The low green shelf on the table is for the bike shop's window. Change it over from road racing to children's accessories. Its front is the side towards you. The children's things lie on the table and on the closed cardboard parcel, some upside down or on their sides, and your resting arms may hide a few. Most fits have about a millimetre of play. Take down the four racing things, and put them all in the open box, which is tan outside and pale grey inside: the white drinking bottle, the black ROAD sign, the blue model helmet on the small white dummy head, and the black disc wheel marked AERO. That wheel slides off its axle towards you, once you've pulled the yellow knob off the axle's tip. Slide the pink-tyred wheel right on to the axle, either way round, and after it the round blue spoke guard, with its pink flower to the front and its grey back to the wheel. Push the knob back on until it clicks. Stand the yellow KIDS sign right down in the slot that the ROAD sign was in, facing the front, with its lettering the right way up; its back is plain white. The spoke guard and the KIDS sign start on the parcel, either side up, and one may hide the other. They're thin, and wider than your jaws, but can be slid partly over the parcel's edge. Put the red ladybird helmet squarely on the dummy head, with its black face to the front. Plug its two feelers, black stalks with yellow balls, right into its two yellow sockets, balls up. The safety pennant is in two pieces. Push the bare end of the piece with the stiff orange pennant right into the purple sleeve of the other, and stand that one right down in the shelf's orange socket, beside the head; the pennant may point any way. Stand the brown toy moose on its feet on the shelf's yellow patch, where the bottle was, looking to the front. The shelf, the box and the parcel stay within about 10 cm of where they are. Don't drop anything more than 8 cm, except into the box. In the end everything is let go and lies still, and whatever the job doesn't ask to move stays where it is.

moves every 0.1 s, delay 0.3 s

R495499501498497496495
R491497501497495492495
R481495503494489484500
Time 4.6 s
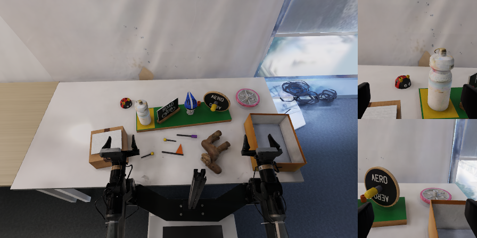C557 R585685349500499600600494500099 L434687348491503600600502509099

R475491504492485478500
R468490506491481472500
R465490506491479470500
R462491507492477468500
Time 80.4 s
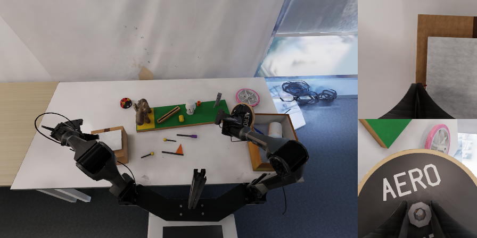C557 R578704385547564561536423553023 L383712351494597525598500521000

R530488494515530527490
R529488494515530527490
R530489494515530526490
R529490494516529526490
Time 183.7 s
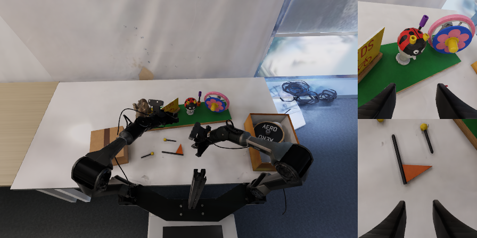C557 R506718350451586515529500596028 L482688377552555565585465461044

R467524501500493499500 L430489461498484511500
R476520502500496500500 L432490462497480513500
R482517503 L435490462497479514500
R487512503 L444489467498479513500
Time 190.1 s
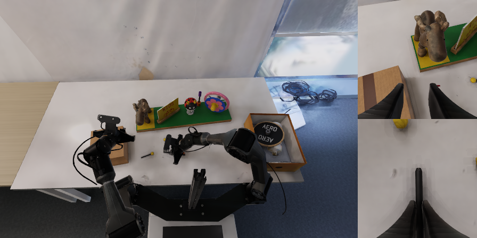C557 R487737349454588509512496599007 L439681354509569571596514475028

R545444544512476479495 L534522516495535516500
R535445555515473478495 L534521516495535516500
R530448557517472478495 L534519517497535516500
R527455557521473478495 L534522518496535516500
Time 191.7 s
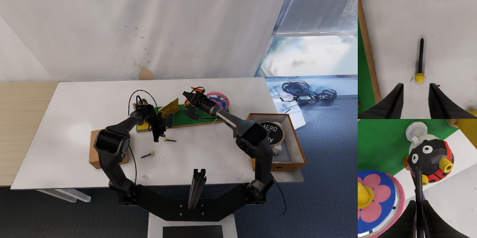C557 R523697412508573568409478535007 L479726370526597501491504400028

R511483536516493483495 L505511500
R506491522511496490495 L504507498
R504495513508498496495 L503505497
R502495505505499500495 L502503496
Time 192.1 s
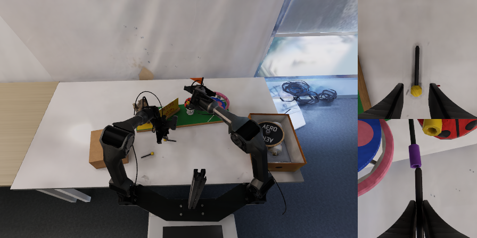C557 R528694428516556582402500520007 L481731370525597499489502401028

R502495503504500502495 L501503496
R502491502503500502495 L502503496
R502489502503500502495 L502503496
R503487501503500502495 L501502496
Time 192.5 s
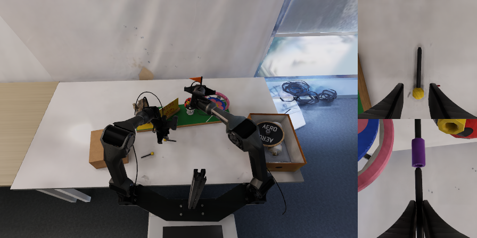C557 R528697430516552584402502518007 L482731370525597499490502401028

R503487501503500502495 L500501497
R503487501
R503487501
R503488500
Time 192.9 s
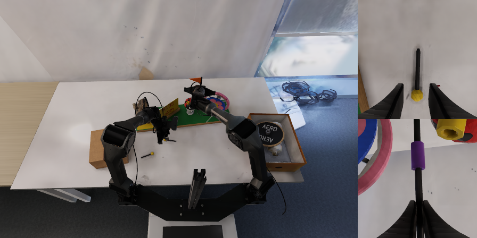C557 R528697430516552584402502518007 L482732370526597498489501401028

R502488500
R501490500
R500494500
R500498501
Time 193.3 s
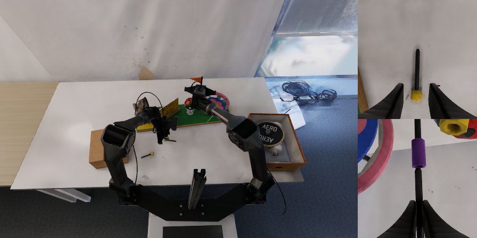C557 R528696431516551584402500518007 L482732370526597498489501401028

hold
hold
R498502500
R496504499
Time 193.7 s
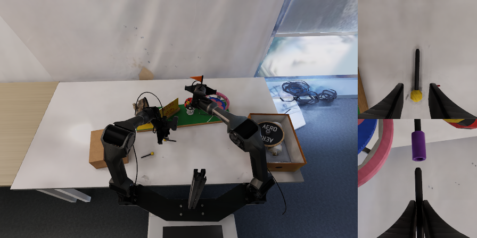C557 R529694431515550585402499518007 L482732370526597498489501401028

R497504499
R496504499
R496505498
R496505498
R497505498
R497505498
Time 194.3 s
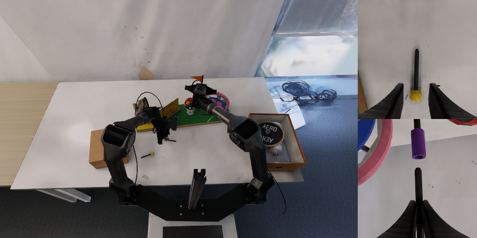C557 R528694431516550585402499519007 L482732370526597498489501401028

R498505499
R499504499
R499504499
R499503500
R500502500
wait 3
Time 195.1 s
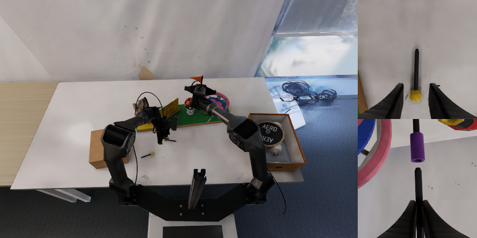C557 R528695431516550585402499518007 L482732370526597498489501401028

R500502500
R499504500499500500495
R500505500
R500505500
R500505500
R500505500
R500505500499500500495
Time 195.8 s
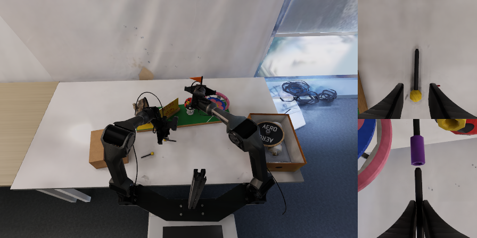C557 R528696431516551585402500518007 L482732370526597498489501401028

R499505499
R499506500498500500495
R499507500
R501509501
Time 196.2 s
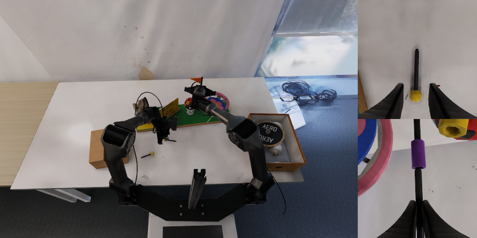C557 R528697431516551584402500519007 L482732370526597498489501401028

R500512502499501500495
R500515503
R500515502
R500518501
R500518501
R500512501500499501495
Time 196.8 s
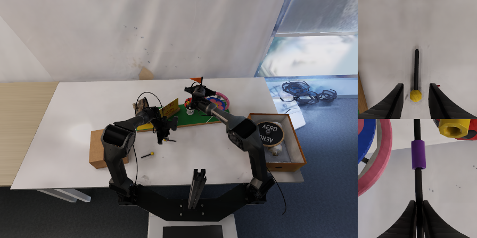C557 R528700431517551584402500519007 L482732370526597498489501401028

R501507501
R501504501
R501502501
R502502500
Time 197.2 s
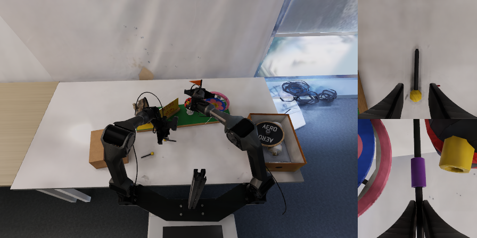C557 R528703431516552584402501519007 L482732370526597498489501401028

R502502500
R502502500
R502502500
R502502500
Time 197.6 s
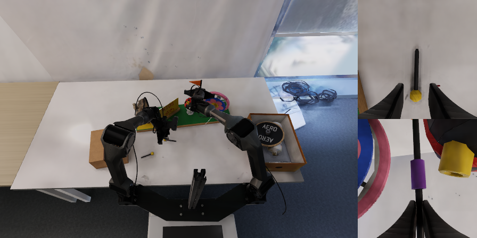C557 R528703431516551584402500518007 L482732370526597498489501401028

R501502500
R501502499
hold
hold
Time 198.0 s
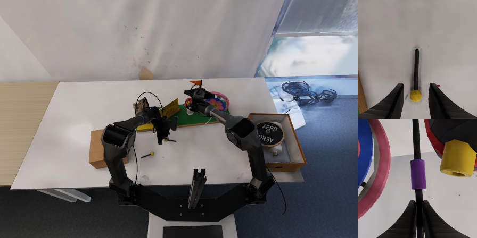C557 R528703431515551584402500518007 L482732370526597498489501401028

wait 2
R500501500499500500514 L502509500
R500501500499500500512 L504517500
R498496492500500500508 L506523500
R496488485 L508524502
R494483483 L508520502
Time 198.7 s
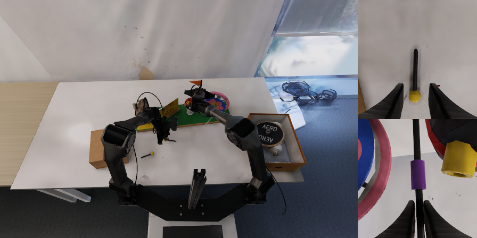C557 R528704431516552584402499519017 L482734369525597496489499401028

R493478483 L507516503
R495479487 L505511503
R497482490 L505509502
R497485494 L504505502
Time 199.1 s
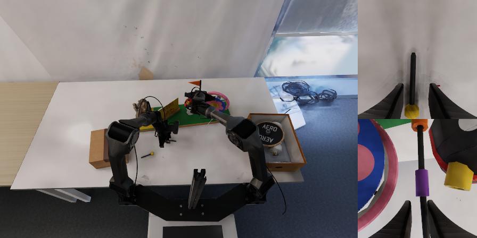C557 R527704426515554583402501518017 L484742369526597496490499401028

R499486497 L503503502
R499487499 L502501502
R499487499 L502501501
R499488499 L502501501
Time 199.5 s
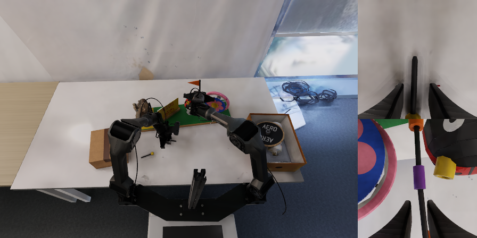C557 R527703424515553583402501518017 L484743369526597496490499401028

R499488499 L502501501
R499489500 L502501501
R499492500
R499495501
R498496501
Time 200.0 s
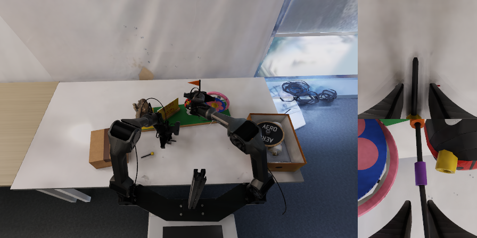C557 R527701424516553584402500519017 L485743369526597497489500401028

R499497501
R499497501
hold
hold
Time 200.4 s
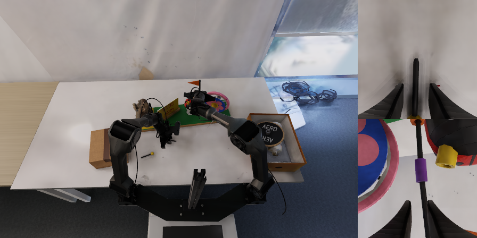C557 R527700424516552584402500518017 L485743369526597497489500401028

hold
hold
hold
R505499496499503505500 L500501500500500500472
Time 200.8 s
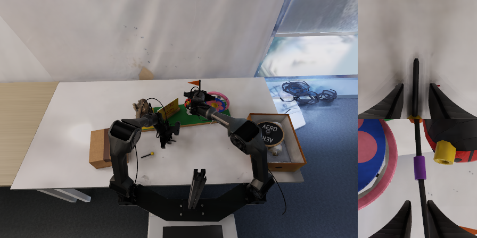C557 R527700424516552584402500518017 L485743369526597497489500401028

R509497492498505510500 L500501500500500500472
R517496483497510519500 L499489498500500501487
R524498477496514525500 L499477496499501501495
R531498473496518531500 L501462502504502504495
R533497471496520534500 L503450512510504506495
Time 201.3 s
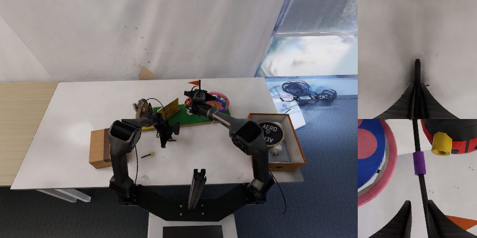C557 R528696421515553584403491523017 L485743370526597499490502401005

R532497469496521536500 L507444527521507511496
R532497469496521536500 L510444537529509516495
R531497468496521535500 L512447541533511518495
R531497468496522535500 L511449543534512520495
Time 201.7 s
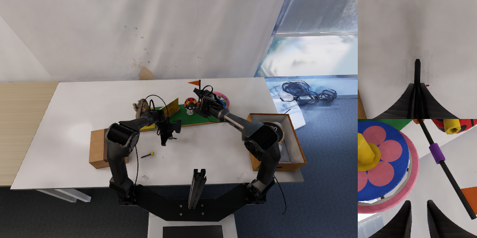C557 R540692411513561578423457546017 L487730374518598509482512402005

R530497468497523535500 L510451543533513520495
R530497468497523535500 L510451543533513521495
R529497468497523535500 L510452542532514522496
R529497468497523535500 L510453541531514523496
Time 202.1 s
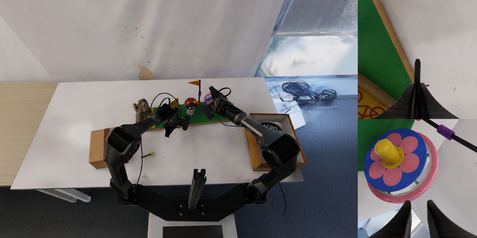C557 R550689401509566574453437562017 L492718384503593537463536414005

R528497468498524535500 L511454541530514524496
R527497469498525534500 L511453540530514525496
R526496469498525534500 L512456538529513526496
R526496468499525534500 L512457536528512526496
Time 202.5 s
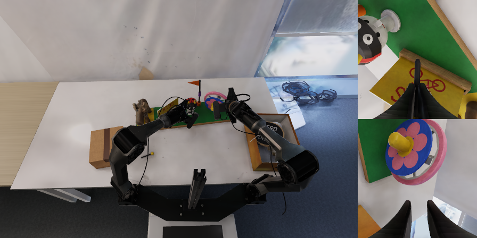C557 R560685391503570571497429570017 L497706397491575566437547438005

R527497467499526533500 L512467531524509522496
R527498467499526533500 L512475527521507519496
R526498467499527532500 L510487518515504511496
R525498467500527532500 L507494512510501505496
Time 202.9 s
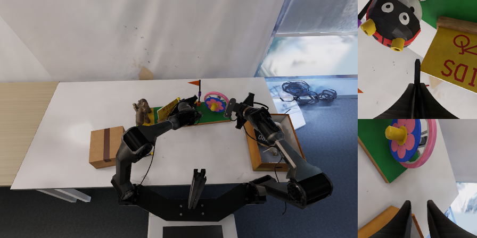C557 R571680379498570572547437562017 L503696409486549586414537465005

R523498468501528532500 L503495507506499501496
R523498468501528531500 L501494505505498500496
R521498469502528529500 L499490505505498499496
R520498470502528528500 L499487505505498499496
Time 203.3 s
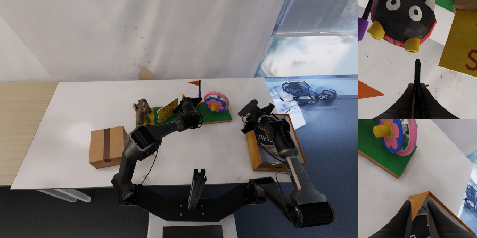C557 R580677369498568573578456544017 L505699412486542590410532471005

R517499474502526524500 L498485504505499498496
R514500479502523521500 L498485504504499499496
R510502485502518517500 L498485504504499499496
R508503489501514514500 L498485504504499499496
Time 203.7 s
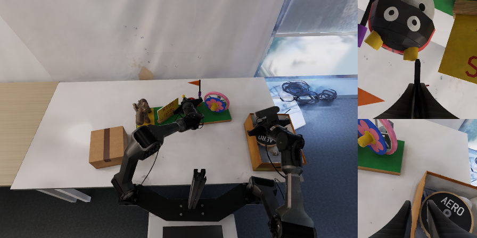C557 R588674359502565576597481514017 L506700412485541590410531471005

R504503493501510510500 L498486503504499499496
R502503495501507507500 L498489502503499499496
R501503498500505505500 L498492502
R501505500500503504500 L498495501
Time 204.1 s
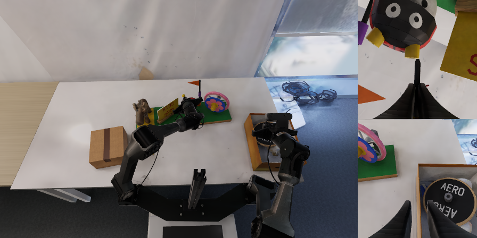C557 R592673353507563577600495495017 L506698413485539591410532472005

R501505502500502503500 L499498501
R501504502
R501504502
R501504502
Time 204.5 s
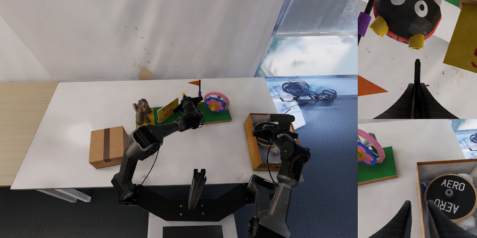C557 R592673353508563577600498492017 L506696413485538591410533472005

R501503502
R500502502
hold
hold
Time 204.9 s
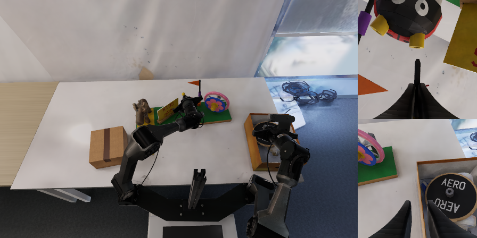C557 R592674353507563577600499491017 L506696413485538591410533472005

hold
hold
hold
hold
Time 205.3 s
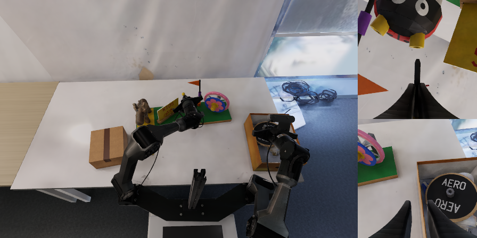C557 R592674353508563577600499491017 L506696413485538591410533472005

L501502501
L503504502
L503504502
L502505501
L501505500
L500504500
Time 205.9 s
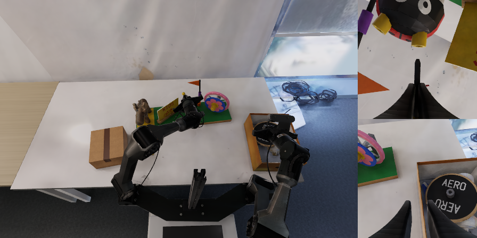C557 R592674353507563577600499491017 L506696413486537592410534472005

L500504500
L500504500
L500503500
L500502500
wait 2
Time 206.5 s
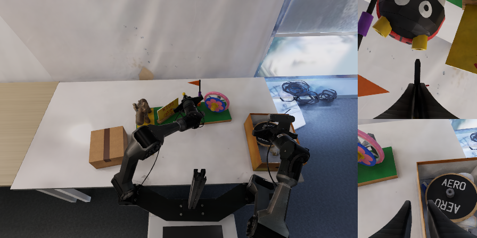C557 R592674353508563577600499491017 L506697413485538591410534472005

hold
L500503500
L501505500
L501505500
L501505500
L501504500
L501504500499500499495
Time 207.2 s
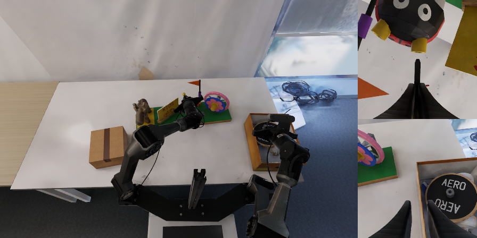C557 R592674353508563577600499491017 L507698414485538591410534472005

L501504499
L501504498498501499495
L502505498
L502506497
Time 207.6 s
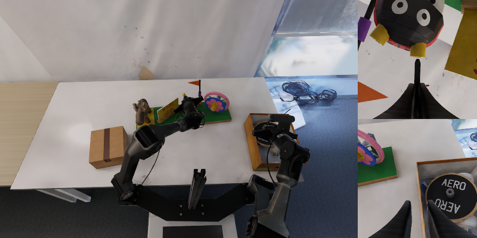C557 R592674353508563577600499491017 L507699414485538591410533471005

L503508498
L504511499
L505510500
L505511501
L505511502
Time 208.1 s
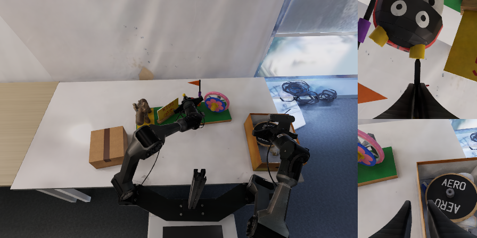C557 R592674353508563577600499491017 L507700414485538591410534471005

L504508503
L504505502
L504503501
L504503500
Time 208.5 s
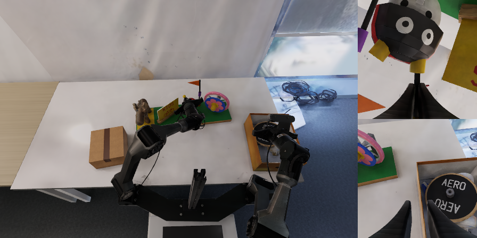C557 R592674353508563577600499491017 L507703414485539591410533471005

L504503500
L504503500
L503503500
L503503500
L502503500
L502502500
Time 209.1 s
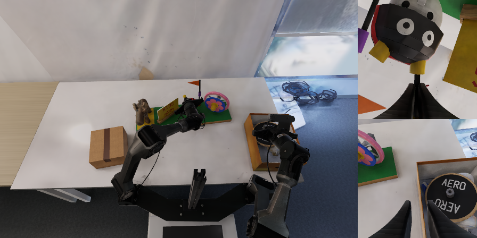C557 R592674353508563577600499491017 L508703414485539591410534471005

L501502500
L501502500
hold
L500500500
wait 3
L501500499500498500495
L502500498500496500495
L500500498500494500495
L502501497500493500495
L502500497500493500495
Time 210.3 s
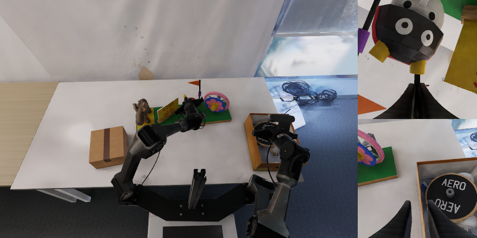C557 R592674353508563577600499491017 L508703415483539591411534469005

L502500496500493500495
L502500496500493500495
L502500496500493500495
L502500496500494500495
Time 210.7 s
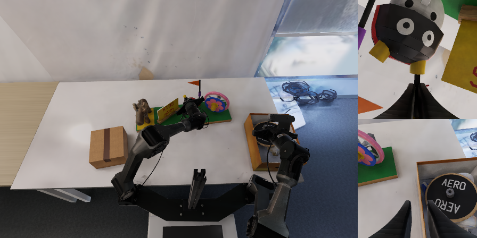C557 R592674353508563577600499491017 L507703414477539589413534463005

L502500495499494499495
L503500495499494499495
L503500495500493500495
L503500494500494500495
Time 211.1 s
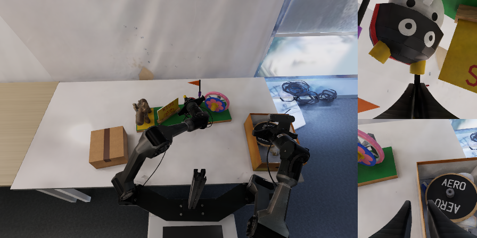C557 R592674353508563577600499491017 L507703414470539587417534456005

L503501495500497499495
L503501495
L503500495
L503501495
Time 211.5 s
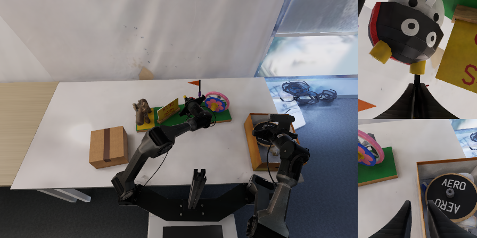C557 R592674353508563577600499491017 L507703414465538586419534452005

L503501495
L503501496
L503501496
L503501497
L502500498
hold
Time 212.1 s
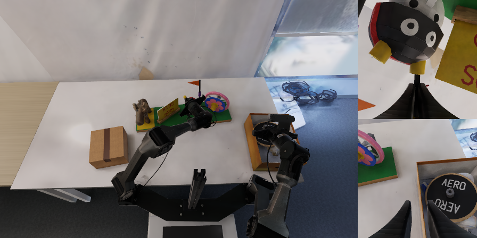C557 R592674353508563577600499491017 L508703413465538585419534452005

hold
hold
hold
L500500500500500500514
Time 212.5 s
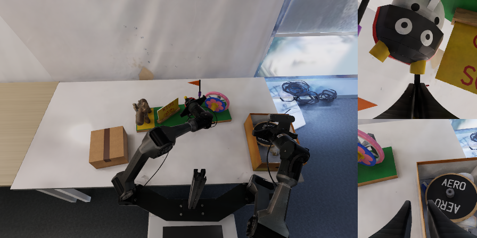C557 R592674353508563577600499491017 L508703413465539586419535452005

L500500500500500500514
R492503502498495500511 L503496491500504500509
R484507503497490499511 L503488485501507501500
R470512504496481499506 L501480475501509498500
R459516505495474499500 L500473469502509494500
